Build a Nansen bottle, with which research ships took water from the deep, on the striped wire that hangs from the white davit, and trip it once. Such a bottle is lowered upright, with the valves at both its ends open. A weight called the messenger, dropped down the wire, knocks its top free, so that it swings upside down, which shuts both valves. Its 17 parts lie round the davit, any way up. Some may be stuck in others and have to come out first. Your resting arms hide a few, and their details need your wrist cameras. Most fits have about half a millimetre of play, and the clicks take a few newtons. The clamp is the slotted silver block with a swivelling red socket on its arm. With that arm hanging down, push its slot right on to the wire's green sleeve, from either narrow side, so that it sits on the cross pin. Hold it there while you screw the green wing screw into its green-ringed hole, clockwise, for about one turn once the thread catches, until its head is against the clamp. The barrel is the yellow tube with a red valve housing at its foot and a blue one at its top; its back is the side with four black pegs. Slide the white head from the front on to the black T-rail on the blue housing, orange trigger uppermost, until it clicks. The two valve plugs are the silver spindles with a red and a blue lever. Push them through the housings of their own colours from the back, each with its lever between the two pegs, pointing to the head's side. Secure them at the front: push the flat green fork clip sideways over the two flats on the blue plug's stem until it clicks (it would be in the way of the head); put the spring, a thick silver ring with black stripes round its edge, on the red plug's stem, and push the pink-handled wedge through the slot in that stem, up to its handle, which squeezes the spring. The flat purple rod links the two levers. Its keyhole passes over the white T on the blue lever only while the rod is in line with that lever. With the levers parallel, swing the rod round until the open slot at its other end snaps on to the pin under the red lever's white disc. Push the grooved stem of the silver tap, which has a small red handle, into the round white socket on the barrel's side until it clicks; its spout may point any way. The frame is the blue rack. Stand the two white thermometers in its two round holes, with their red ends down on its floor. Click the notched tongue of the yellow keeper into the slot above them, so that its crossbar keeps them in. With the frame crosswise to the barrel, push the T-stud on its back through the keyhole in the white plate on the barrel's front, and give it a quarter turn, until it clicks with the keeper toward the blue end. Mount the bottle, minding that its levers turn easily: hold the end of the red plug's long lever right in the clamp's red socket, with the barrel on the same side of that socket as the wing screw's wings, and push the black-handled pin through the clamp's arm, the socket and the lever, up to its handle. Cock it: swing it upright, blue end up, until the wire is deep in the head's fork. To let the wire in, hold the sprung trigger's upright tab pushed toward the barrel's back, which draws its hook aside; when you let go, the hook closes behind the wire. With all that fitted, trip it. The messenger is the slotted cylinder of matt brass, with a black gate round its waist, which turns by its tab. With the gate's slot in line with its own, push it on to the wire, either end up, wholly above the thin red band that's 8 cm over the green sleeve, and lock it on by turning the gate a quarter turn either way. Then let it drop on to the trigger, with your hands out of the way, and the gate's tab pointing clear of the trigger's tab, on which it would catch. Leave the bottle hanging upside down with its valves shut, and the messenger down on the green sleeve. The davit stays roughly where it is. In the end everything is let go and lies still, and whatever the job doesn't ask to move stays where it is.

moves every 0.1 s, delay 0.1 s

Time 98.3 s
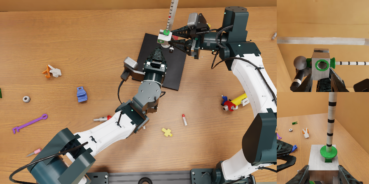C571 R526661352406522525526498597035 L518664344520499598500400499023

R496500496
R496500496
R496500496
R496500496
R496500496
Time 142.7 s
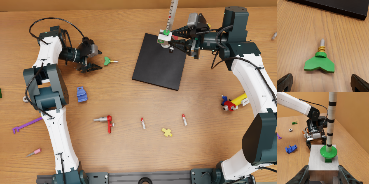C571 R526661352406522525526498597035 L463727364582557506509499400070

R496500496 L501502505501506503500
R496500496 L502505505502508503500
R496500496 L505510505503507503500
R496500496 L506513506505506504500
R496500496 L504511504503504504500
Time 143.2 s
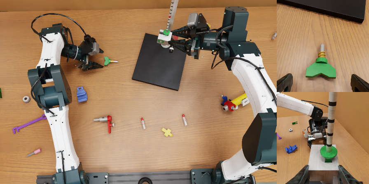C571 R526661352406522525526498597035 L465726365583556501503497400070

R496500496 L503509503503502503500
R496500496 L503508502502501502500
R496500496 L504508499
R496500496 L505505497
R496500496 L505504498
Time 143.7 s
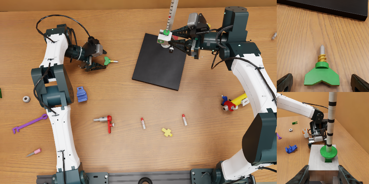C571 R526661352406522525526498597035 L468730365582557500501499400070

R496500496 L504501500
R496500496 L502498502
R496500496 L501498501
R496500496 L500498501
R496500496 L499498500500500503500
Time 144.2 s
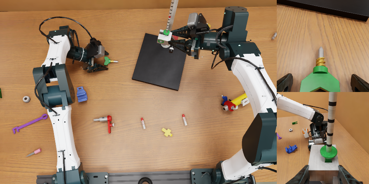C571 R526661352406522525526498597035 L469730365583556500501499400070

R496500496 L499498500500500503500
R496500496 L499498500500500503500
R496500496 L499498500500500503500
R496500496 L499498500500500503500
R496500496 L499498500500500503500
R496500496 L499498500500501503500
R496500496 L498498501
R496500496 L498498502
R496500496 L498498502
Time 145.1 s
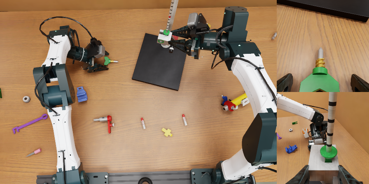C571 R526661352406522525526498597035 L469730365583556500501499400070

R496500496 L498498502
R496500496 L498498502
R496500496 L498498502
R496500496 L498498502
R496500496 L498498502
R496500496 L498498502
R496500496 L498498502
R496500496 L498499502
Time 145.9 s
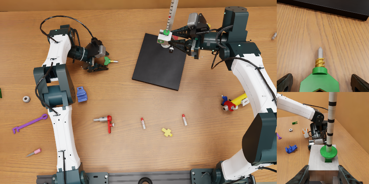C571 R526661352406522525526498597035 L469730365581558499500498400070

R496500496 L498498502
R496500496 L498498502
R496500496 L498498502
R496500496 L498498502
R496500496 L495498503
R496500496 L493498503
R496500496 L491499504501498499500
R496500496 L493504502
R496500496 L493505501
R496500496 L493505501
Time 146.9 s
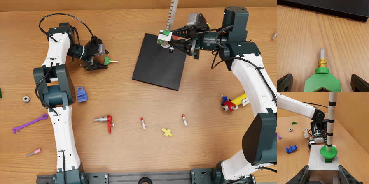C571 R526661352406522525526498597035 L469729366580559499500499400070

R496500496 L494505501
R496500496 L494505501
R496500496 L494505501
R496500496 L494505501
R496500496 L494505501
R496500496 L494505501
R496500496 L497505500
R496500496 L500504500
R496500496 L502504499
R496500496 L502504499
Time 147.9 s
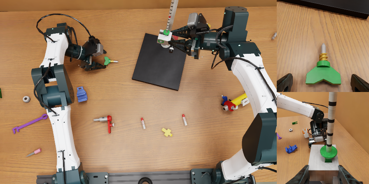C571 R526661352406522525526498597035 L467729366580559501501499400070

R496500496 L502504499
R496500496 L502504499
R496500496 L502504499
R496500496 L502504499
R496500496 L502504499
R496500496 L502504499
R496500496 L502504499
R496500496 L502504499
R496500496 L502504499
R496500496 L502504499
R496500496 L502504499
R496500496 L502504499
R496500496 L502504499
R496500496 L505505498
R496500496 L507506497500501498500
R496500496 L509507495
R496500496 L509505494498501498500
R496500496 L508502495
R496500496 L507500497
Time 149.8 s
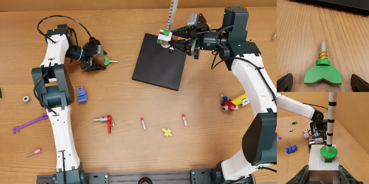C571 R526661352406522525526498597035 L467730366580559501501500400070

R496500496 L507500497
R496500496 L507500497
R496500496 L507500497
R496500496 L507500497
R496500496 L507500497
R496500496 L506500498
R496500496 L504500498
R496500496 L503500498
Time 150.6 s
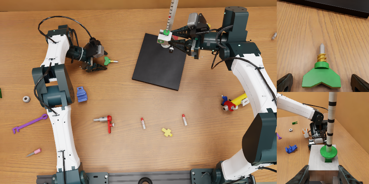C571 R526661352406522525526498597035 L468730365582558500501499400070

R496500496 L502500499
R496500496 L502500499
R496500496
R496500496
R496500496
R496500496
R496500496
R496500496
R496500496 L499500499500500501460
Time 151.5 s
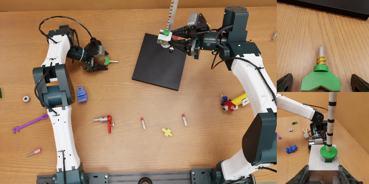C571 R526661352406522525526498597035 L469730365582557500501499400070

R496500496 L499500499500500501460
R496500496 L498500499499500501460
R496500496 L498500499499500502461
R496500496 L498500500500500502462
R496500496 L498500500500500502462
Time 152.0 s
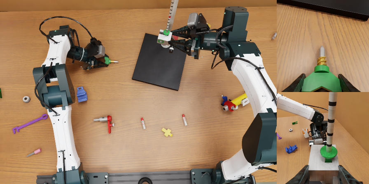C571 R526661352406522525526498597035 L469730365582557500501499400039

R496500496 L498500500
R496500496 L498500499
R496500496 L498500499
R496500496 L498500499
R496500496 L498500499
R496500496 L498500499
R496500496 L498500500
R496500496 L498500500
R496500496 L498500500
R496500496 L498500500
R496500496 L498500500
R496500496 L498500500
R496500496 L498500500
R496500496 L498500500
R496500496 L498500500
R496500496 L498500500
R496500496 L498500500
R496500496 L498500500
R496500496
R496500496
R496500496 L498500500
R496500496 L498500500
R496500496 L498500500
R496500496
R496500496
R496500496
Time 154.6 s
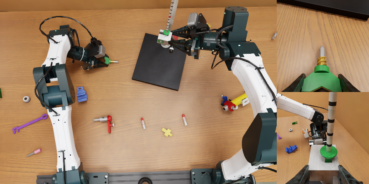C571 R526661352406522525526498597035 L469730365582558500501499400039

R496500496
R496500496 L498494502501500500490
R496500496 L498488505502500500490
R496500496 L498483504
R496500496 L498479505503500501490
R496500496 L501479505501498501490
R496500496 L504479504500497501490
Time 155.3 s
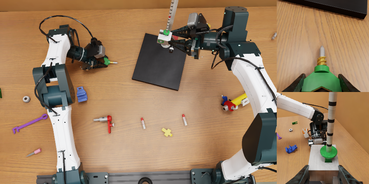C571 R526661352406522525526498597035 L468730364579561498501496400039

R496500496 L510477506498493502490
R496500496 L515477507496491502490
R496500496 L520479509493486502490
R496500496 L522481510491483502490
R496500496 L523482508489480502490
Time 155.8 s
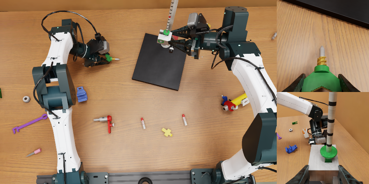C571 R526661352406522525526498597035 L472725367574567505512494401039

R496500496 L523483507488478501490
R496500496 L523482506488476499490
R496500496 L523481505488474498490
R496500496 L522479503488474496490
R496500496 L522478502488473494490
